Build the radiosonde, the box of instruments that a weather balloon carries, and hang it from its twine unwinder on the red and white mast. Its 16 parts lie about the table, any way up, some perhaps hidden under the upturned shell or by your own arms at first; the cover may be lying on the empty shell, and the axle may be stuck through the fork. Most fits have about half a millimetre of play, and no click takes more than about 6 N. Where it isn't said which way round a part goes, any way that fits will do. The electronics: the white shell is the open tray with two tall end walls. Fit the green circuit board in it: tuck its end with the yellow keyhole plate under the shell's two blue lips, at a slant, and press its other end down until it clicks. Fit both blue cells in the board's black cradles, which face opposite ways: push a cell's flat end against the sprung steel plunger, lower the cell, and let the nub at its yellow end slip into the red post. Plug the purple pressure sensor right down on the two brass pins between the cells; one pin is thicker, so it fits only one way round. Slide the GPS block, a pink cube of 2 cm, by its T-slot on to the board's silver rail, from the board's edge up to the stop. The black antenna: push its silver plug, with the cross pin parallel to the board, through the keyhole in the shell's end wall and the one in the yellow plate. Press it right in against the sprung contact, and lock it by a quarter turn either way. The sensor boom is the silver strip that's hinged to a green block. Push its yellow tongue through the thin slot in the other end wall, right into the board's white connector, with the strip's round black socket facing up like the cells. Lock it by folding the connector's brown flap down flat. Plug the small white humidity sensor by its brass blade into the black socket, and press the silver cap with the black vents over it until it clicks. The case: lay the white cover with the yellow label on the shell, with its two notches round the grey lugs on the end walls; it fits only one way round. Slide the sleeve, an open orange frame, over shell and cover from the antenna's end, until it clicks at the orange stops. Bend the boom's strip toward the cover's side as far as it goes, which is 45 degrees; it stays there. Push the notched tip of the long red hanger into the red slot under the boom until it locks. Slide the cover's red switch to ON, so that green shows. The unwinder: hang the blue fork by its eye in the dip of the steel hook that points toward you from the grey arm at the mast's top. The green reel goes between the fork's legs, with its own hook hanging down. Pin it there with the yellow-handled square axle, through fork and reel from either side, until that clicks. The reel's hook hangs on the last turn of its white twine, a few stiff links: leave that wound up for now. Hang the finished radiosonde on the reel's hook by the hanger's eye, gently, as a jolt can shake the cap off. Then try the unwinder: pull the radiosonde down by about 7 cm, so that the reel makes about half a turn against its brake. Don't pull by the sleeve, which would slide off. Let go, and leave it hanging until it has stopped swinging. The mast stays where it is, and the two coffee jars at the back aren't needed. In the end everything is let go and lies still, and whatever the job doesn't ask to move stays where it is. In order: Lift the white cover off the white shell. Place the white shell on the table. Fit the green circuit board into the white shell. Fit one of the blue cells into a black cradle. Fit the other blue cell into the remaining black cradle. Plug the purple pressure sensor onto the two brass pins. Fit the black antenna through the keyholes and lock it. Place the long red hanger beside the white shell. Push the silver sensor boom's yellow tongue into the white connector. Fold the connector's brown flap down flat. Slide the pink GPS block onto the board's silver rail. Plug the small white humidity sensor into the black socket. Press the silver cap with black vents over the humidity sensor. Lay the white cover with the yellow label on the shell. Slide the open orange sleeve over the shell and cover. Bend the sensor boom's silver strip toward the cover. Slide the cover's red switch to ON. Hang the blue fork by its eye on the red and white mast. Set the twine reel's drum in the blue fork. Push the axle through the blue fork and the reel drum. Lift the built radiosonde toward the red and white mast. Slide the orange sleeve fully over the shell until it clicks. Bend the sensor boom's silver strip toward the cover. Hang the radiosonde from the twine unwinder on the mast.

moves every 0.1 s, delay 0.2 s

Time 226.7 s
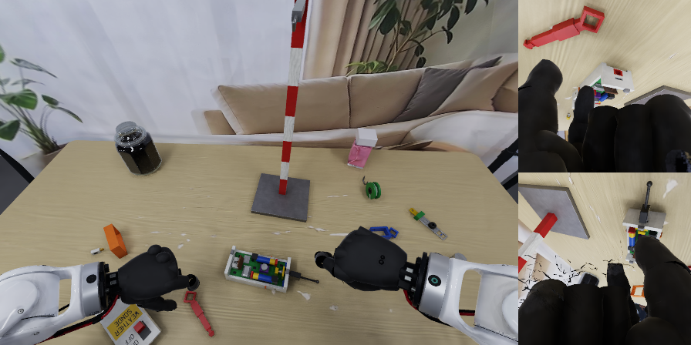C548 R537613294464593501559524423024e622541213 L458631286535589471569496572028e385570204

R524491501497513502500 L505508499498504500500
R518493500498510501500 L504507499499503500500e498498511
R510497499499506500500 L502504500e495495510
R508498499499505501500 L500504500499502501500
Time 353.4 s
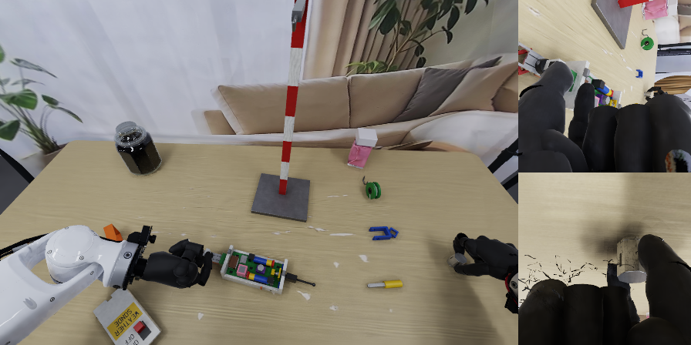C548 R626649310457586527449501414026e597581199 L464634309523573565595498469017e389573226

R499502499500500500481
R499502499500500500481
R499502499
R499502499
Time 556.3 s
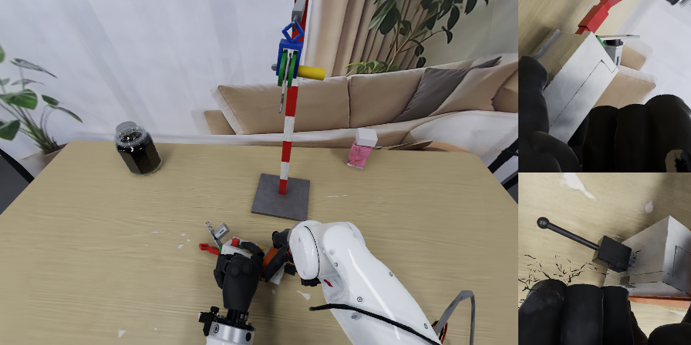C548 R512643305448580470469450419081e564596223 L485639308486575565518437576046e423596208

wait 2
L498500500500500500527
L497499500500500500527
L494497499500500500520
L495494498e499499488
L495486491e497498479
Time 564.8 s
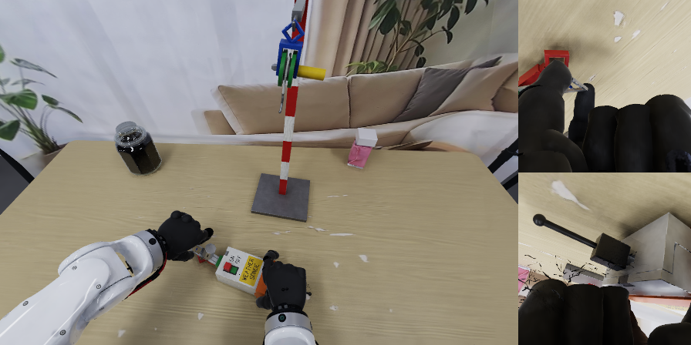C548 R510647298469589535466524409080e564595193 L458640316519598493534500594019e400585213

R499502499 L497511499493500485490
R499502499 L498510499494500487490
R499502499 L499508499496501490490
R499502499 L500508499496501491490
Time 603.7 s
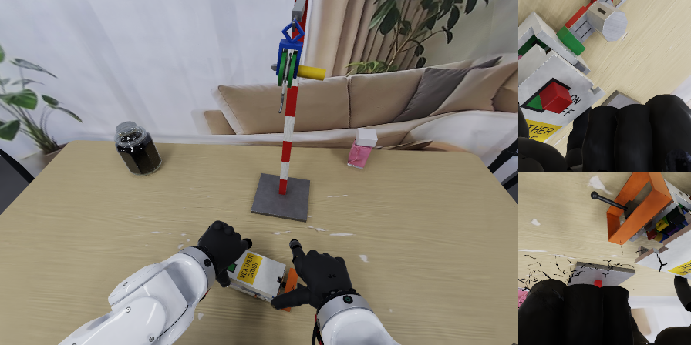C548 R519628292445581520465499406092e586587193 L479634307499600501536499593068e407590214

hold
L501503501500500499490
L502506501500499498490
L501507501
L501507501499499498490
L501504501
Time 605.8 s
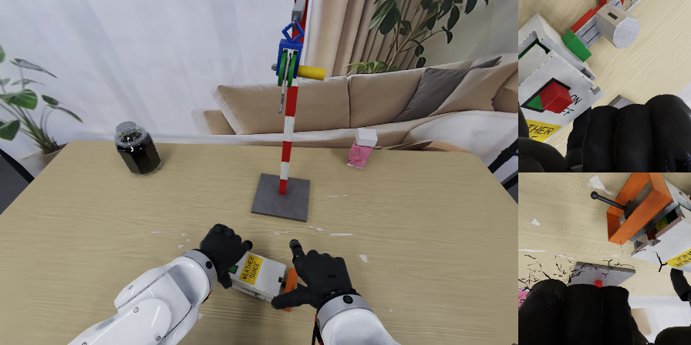C548 R519628292445581520465499406092e586587193 L479638307501600501534499594068e409590214

L500505500
L500505500
L500506500
L500505500
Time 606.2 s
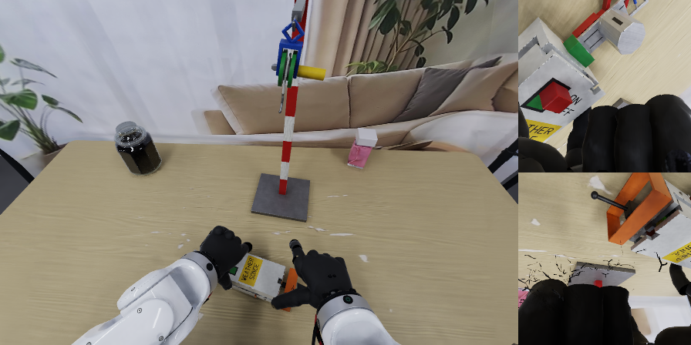C548 R519628292445581520465499406092e586587193 L479640308501600501534499594068e409591214

L500505500
L500506500
L500505500
L500503500
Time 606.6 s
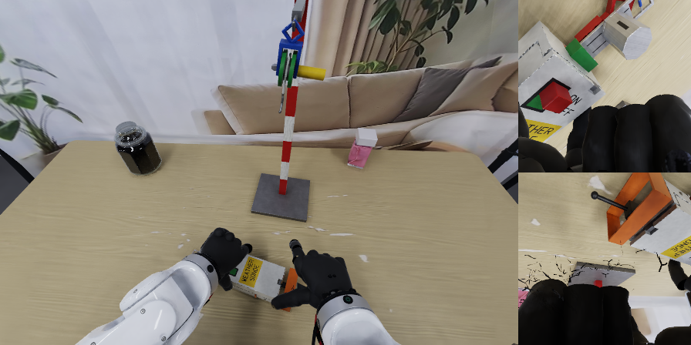C548 R519628292445581520465499406092e586587193 L479642308501600501534499594068e409591214

L500502500
L500500500
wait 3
R506509497504500494500
R512519494508500488500
R512527488508500485500
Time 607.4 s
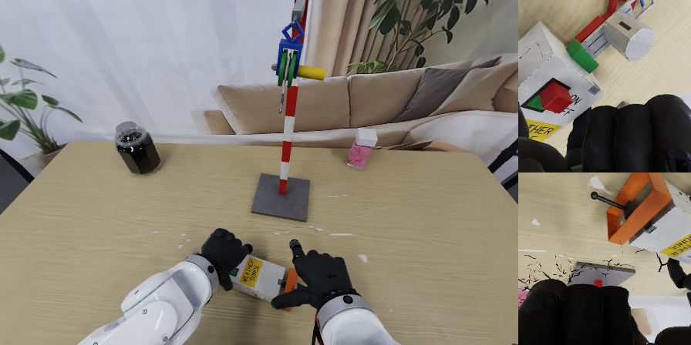C548 R520628293446582521465501406092e586587192 L479643308501600501534499594068e409591214

R512528488507500485500
R507527492505499489500
R502525497503499494500e486505491
R501520500502500496500e484506491
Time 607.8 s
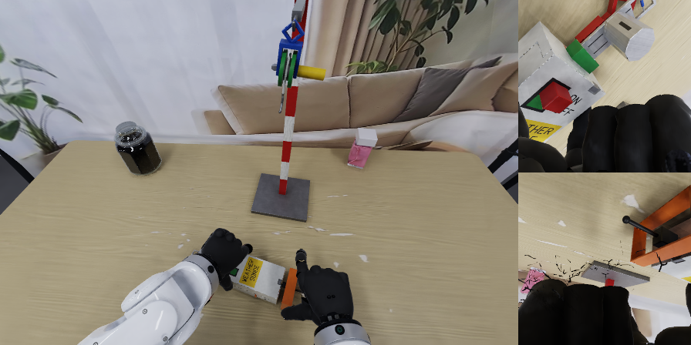C548 R525637290463587532467519408092e586586190 L479643308501600501534499594068e409591214

R502515499
R500511501
R498509502
R498508503
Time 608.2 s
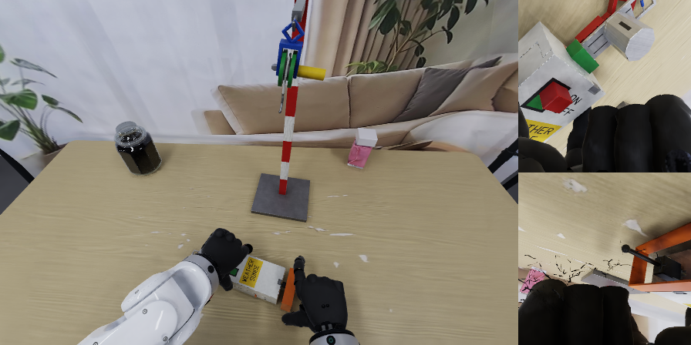C548 R526644290467588534468524408092e582587187 L479643308501600501534499594068e409591214

R498508503e489504497
R498506503e489503496
R497503502500501499490
R495501502500500499490
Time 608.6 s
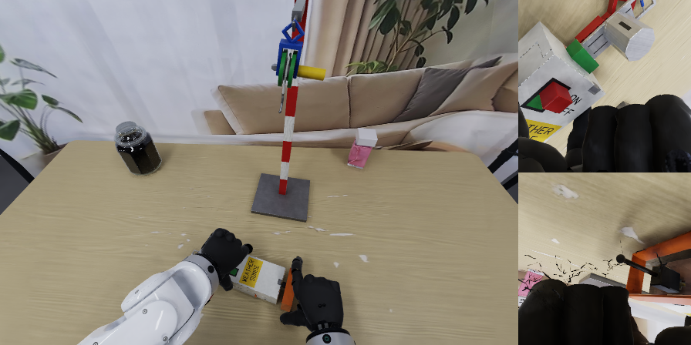C548 R525647291467588534468524408092e580589187 L479643308501600501534499594068e409591214

R494501501
R497500501500500500460
R498500500500500500460
R499501500499500501460
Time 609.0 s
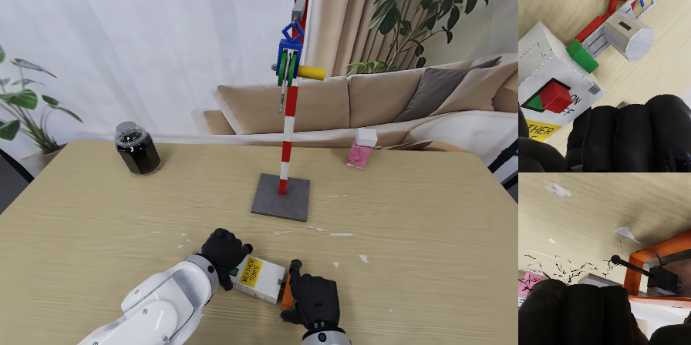C548 R524647291468588534468524408082e578589187 L479643308501600501534499594068e409591214

R499501500499500501460
R499501500500500500460
hold
hold
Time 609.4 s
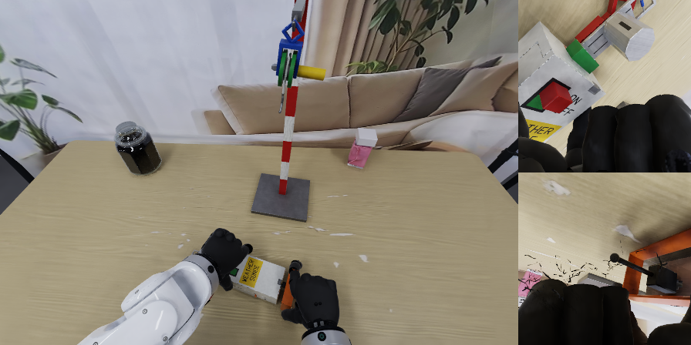C548 R524647292468588534468524408080e577590187 L479643308501600501534499594068e409591214

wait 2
R499500500
R498500501500501499490
R497499502
R497499502
R497500502
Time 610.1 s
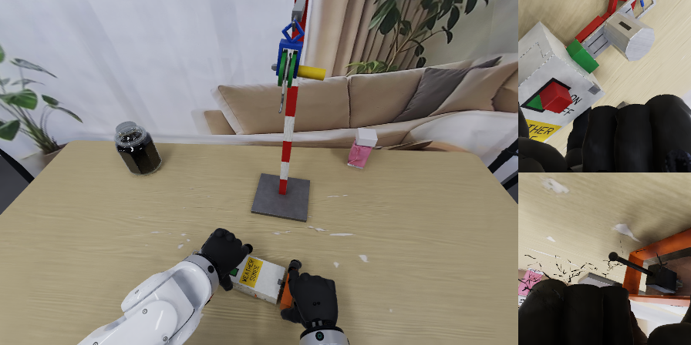C548 R523647292469589535468524408080e577590188 L479643308501600501534499594068e409591214

R497500502e492502497
R498500501e493501496
hold
hold
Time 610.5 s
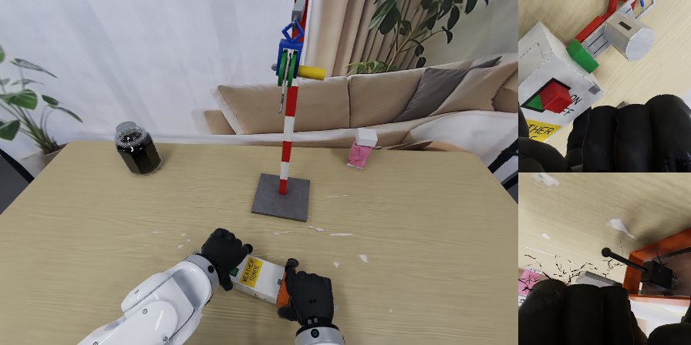C548 R522647293469589534468524408080e575591188 L479643308501600501534499594068e409591214

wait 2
R500499500500501500490
R498498501500502499490
R496498501
R494498502
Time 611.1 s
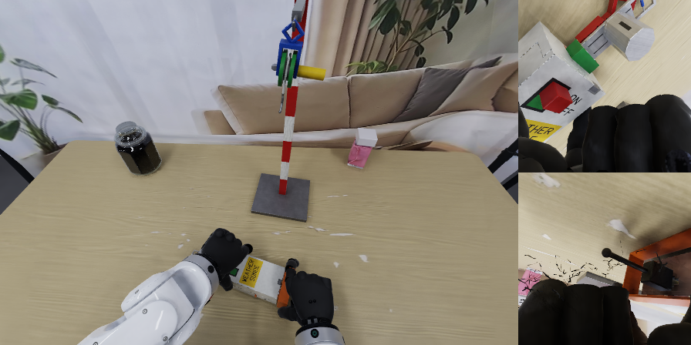C548 R522647293469589535468524409080e574591187 L479643308501600501534499594068e409591214

R493498503
R492498504
R491498504e490503499
R490499504e489503499
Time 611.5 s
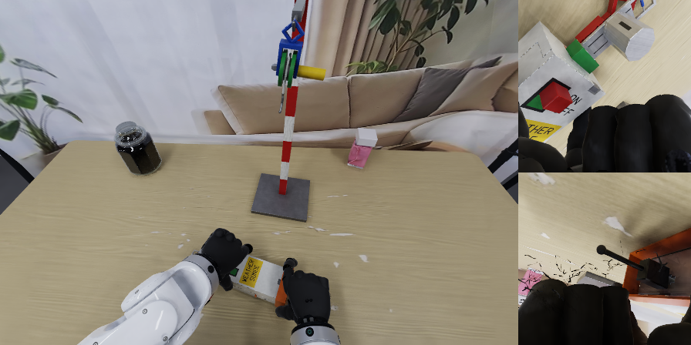C548 R520647293471589535466524409080e572592188 L479643308501600501534499594068e409591214

R492499502
R497499501
R498499501
R498499501
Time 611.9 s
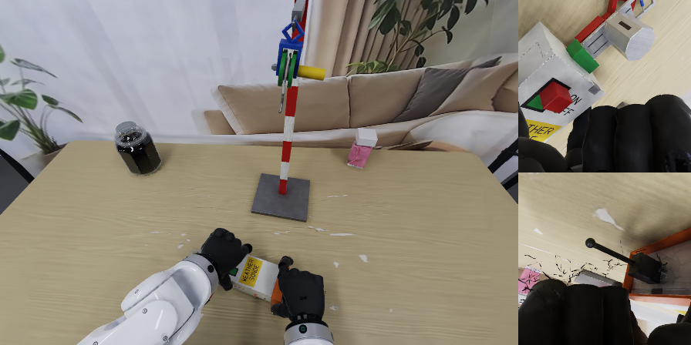C548 R518646294471589535466525409080e569593188 L479643308501600501534499594068e409591214

R498499501
R498499501
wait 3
R496500502
R492500503
R491500504501500501490
R492500504
R493500503501500501490
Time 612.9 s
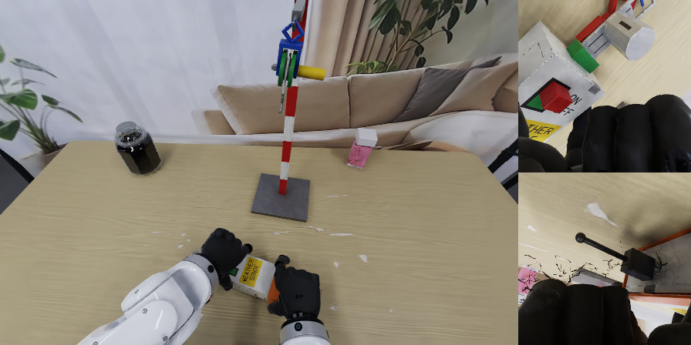C548 R516646295470589535467525409080e567593189 L479643308501600501534499594068e409591214

R493500503
R492500503501500502490
R492500503
R493500503
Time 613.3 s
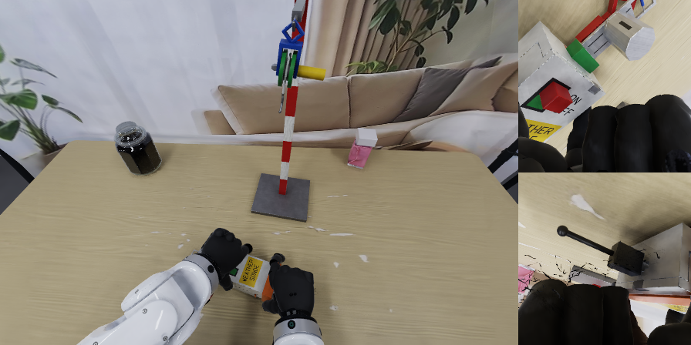C548 R513647296469588536466525409079e565594190 L479643308501600501534499594068e409591214

R493500503
R493500503501500501490
R494500503e491501498
R492500503e490501499
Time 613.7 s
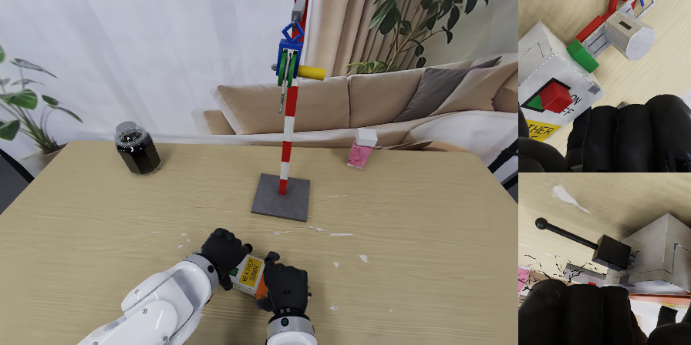C548 R510647297468587536466525409079e563595191 L479643308501600501534499594068e409591214

R492501502
R493501501500499501460
R495501499500499501460
R500500500500500500460 L502500499
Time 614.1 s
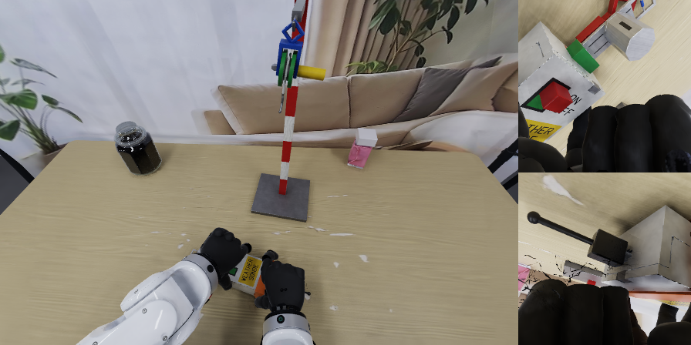C548 R508646299468587538465526410076e560595191 L478643308501600501533499594068e409591214

L502500499
L502500499
L502500499
R500499499 L501500499500501499514
R500499499499500498490 L500500500500501499510
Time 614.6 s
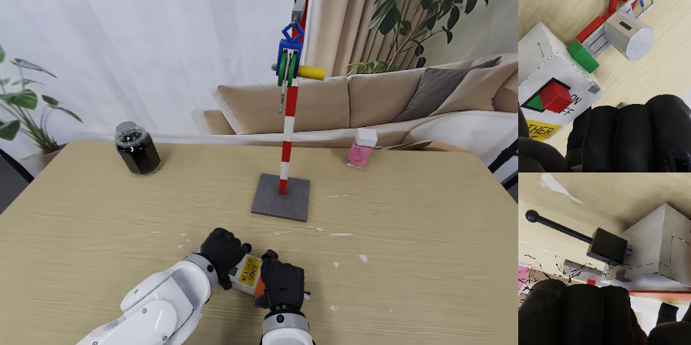C548 R508646299468587538465526410076e560595191 L478643308501600501533499594068e409591214

R500498499499500497490 L498501501500500500526
R500498499499500497490 L495500503500499500518
R501497499 L492500504500499500509
R501497499499500498490 L490500506
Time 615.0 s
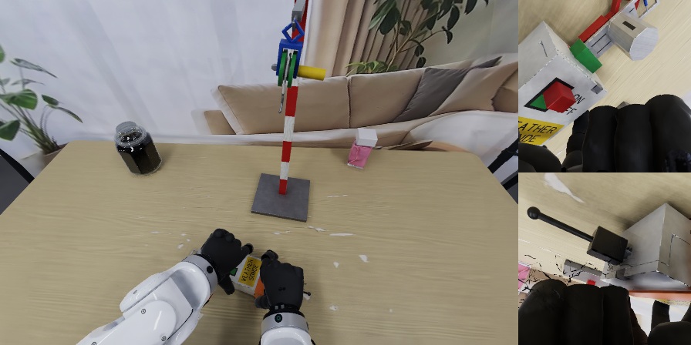C548 R508646298470588537466526410076e560595191 L479643308502600501534499594083e409591213

R501497500 L492499505
R500498501 L495499504
R500498501e496500498 L497498504
R501498501 L497498503
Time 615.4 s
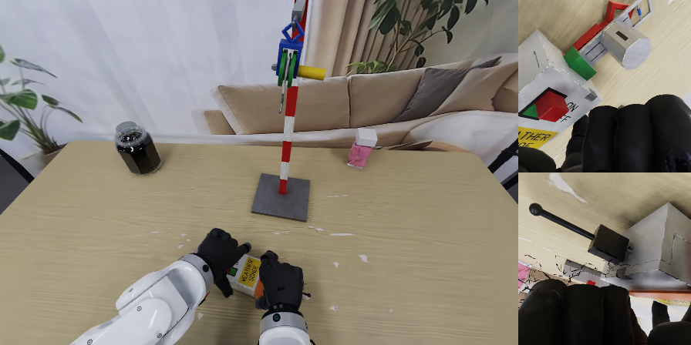C548 R508646298472589536466525409076e560595191 L477643308502600500534499594088e408590213

L497498503
L497498504
L499499503
L499499502
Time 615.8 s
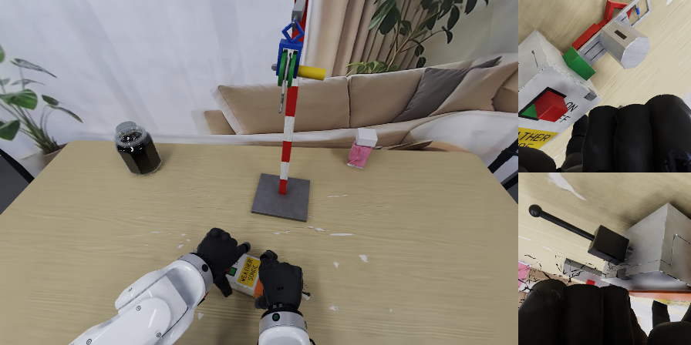C548 R508645298472589536467526409076e559595191 L476643308502600500534499594088e408590213

hold
hold
hold
hold
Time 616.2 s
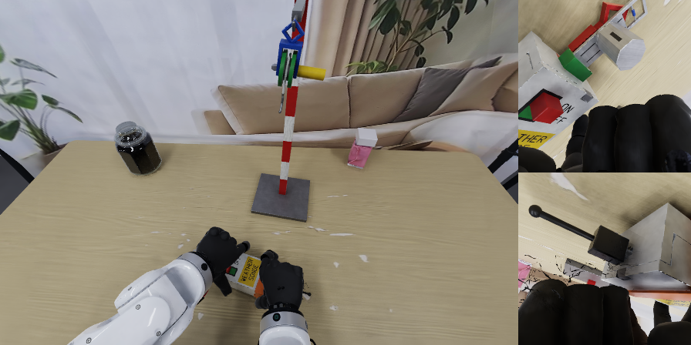C548 R509645298472589536467526409076e559595191 L476643309502600501534499594088e408590214

L500487500
L500474500
L492469503500501497460
L484470505499501494460
L473477508497500491468
L472484508497500490488
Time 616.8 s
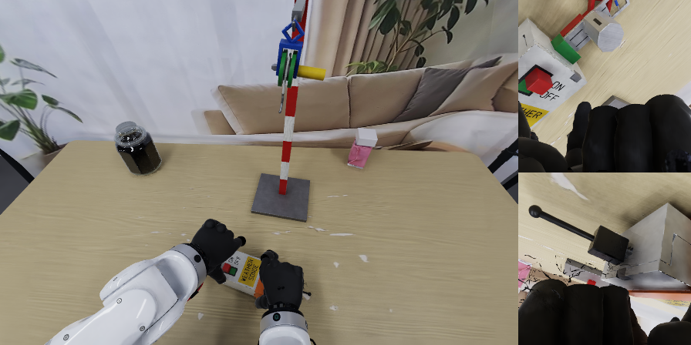C548 R509645298472589536466526409076e559595191 L474634309505600499534499594058e405588214

L471490508497499492495
L483496504498499496500
L487496503499500497500
L488496501498501495500
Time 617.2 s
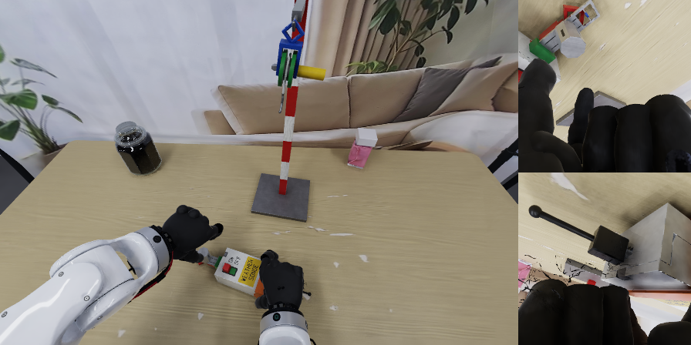C548 R509645298472589536466526409076e559595191 L465628312517598495534498594035e398584213

L485496503498500496500
L488498503498499497500
L491498502
L492498501499500498500
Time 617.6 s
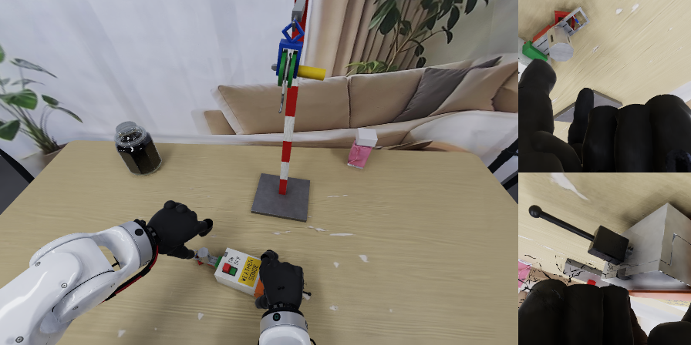C548 R509645298472589536466526409076e559595191 L461625313523597493535499594035e395582212

L493498501499500497500
L492499501499500497500
L492499501
L495500500
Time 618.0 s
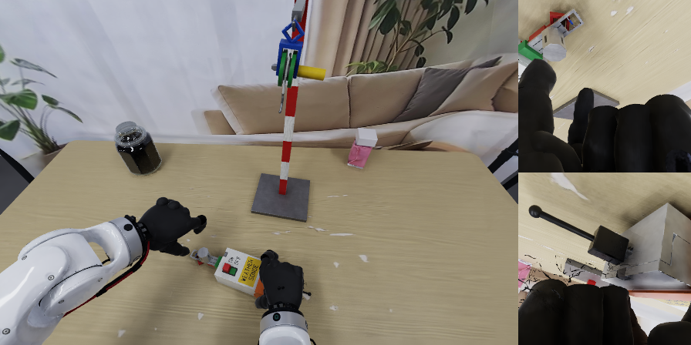C548 R509645298472589536466526409076e559595191 L458624314527596492534498594035e394581212

L498501499
L500502499
hold
hold
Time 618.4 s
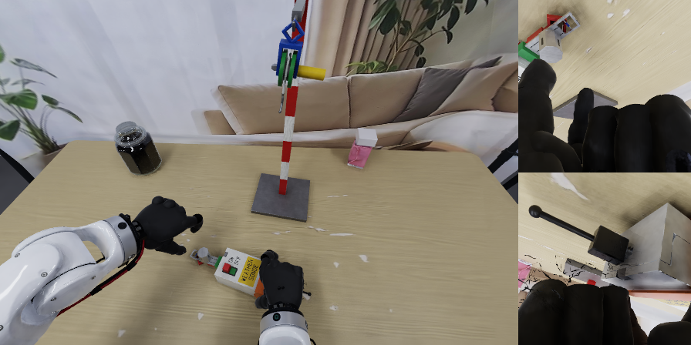C548 R509645298472589536466526409076e559595191 L456624315528596492534498594035e393580212

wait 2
L499514500499500499500
L498526501
L497534501498501499500
L498533501
L498520501
L499517501
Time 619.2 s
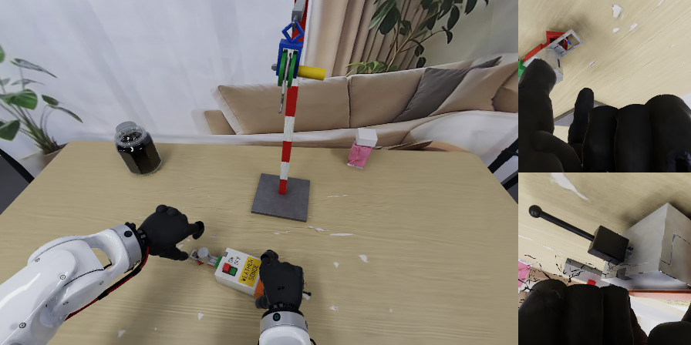C548 R509645298472589536466526409076e559595191 L455634315529595490535499594035e395581212

L499518502500501499500
L498521501
L499513501
L501509501
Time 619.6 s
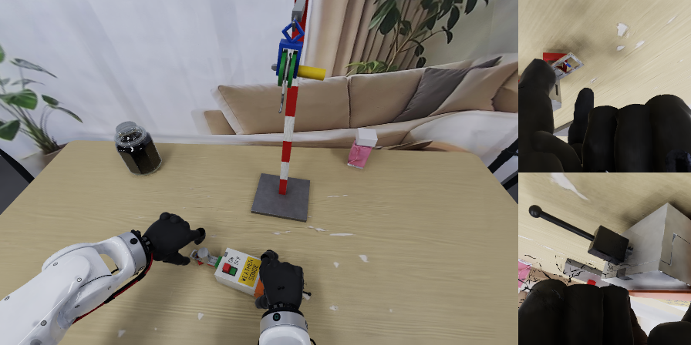C548 R509645298472589536466526409076e559595191 L454641315530595489536499593035e397583213

L501509501
L501510500
L501508500
L501506501
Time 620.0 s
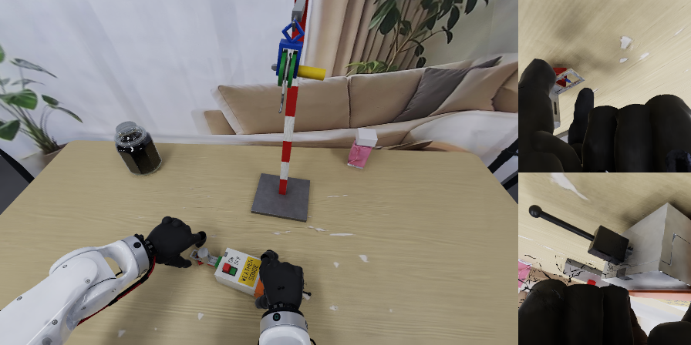C548 R509645298472589536466526409076e559595191 L454646316530595489536499593035e398584214

L503505501500500499489
L505505499500500499489
L505504499
L503502499500500500478
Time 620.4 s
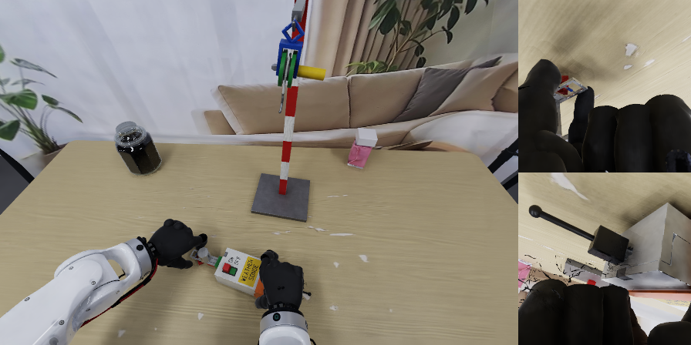C548 R509645298472589536466526409076e559595191 L455648315531595489536499593027e399584214

L501501500500500500477
L501500501500500501485
L501500500500500501485
L500500500500500500485
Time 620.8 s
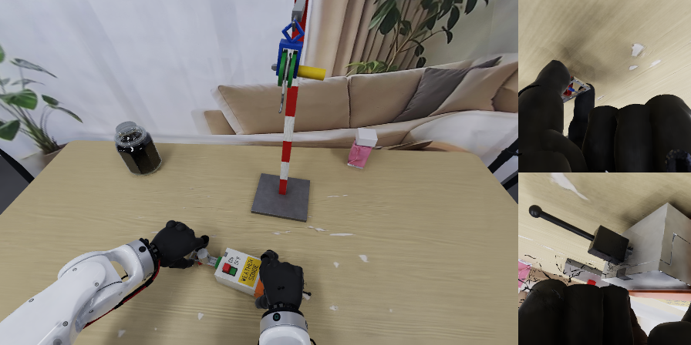C548 R509645298472589536466526409076e559595191 L456649315531594489536499593020e399585214

hold
hold
hold
hold
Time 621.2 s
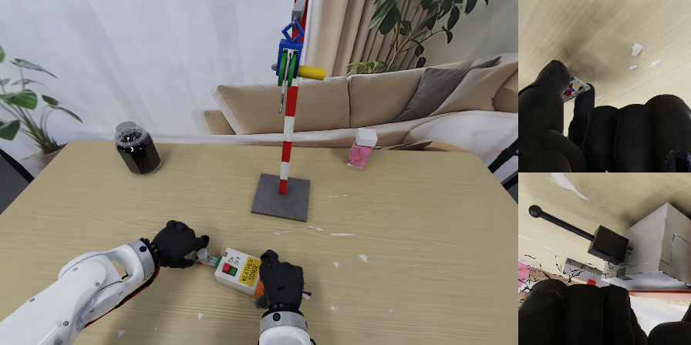C548 R509645298472589536466526409075e559595191 L456649315530595489536499593020e399585214

R498500500 L500496500503500507490
R496500501 L500491500505500515490
R496501501 L502488499507500518490
R497501501 L504488499507500517490
R498500501 L505488498507501517490
R498500501 L506488498507501517490
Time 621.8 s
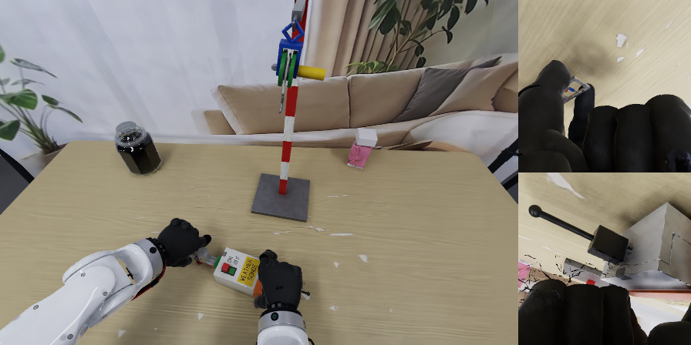C548 R508645298472589536466526409075e558595191 L455646316510599496536500593019e399585214

L507488498507501517490
L508488498507501516490
L509489497507501516490
L510489497507501516490
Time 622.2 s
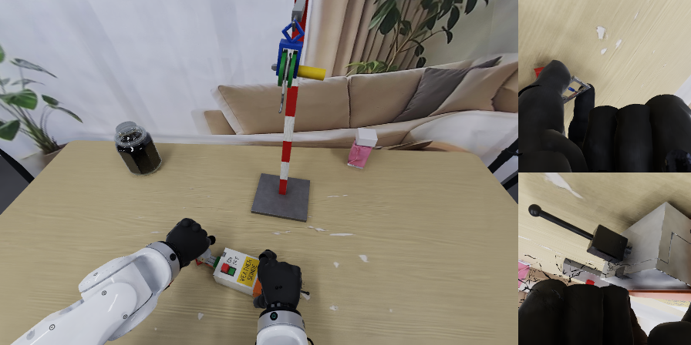C548 R507645298472589536466526409075e558595191 L456642315484599506536500593019e400585214

L512490497507501517490
L512490497506501516490
L510494498503501509490
L509495498503501507490
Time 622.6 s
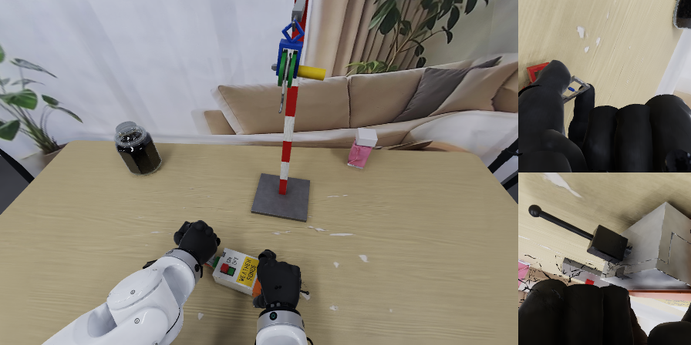C548 R507645299472589536467526409075e558595191 L458638314460590515536500593019e403587216

L508495498504501510490
L509495497504501511490
L505500499501501501490
L502504500497501491490
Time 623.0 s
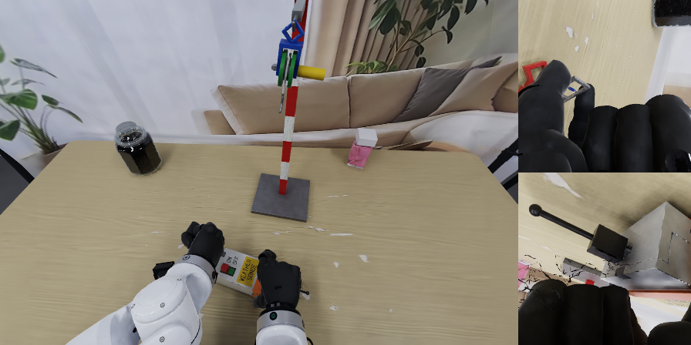C548 R507645299472589536466526409075e558595191 L460635314447583520536500593019e406589218

R498499500 L499504500496500491490
R498499500 L500501500498500496490
R498499500
hold
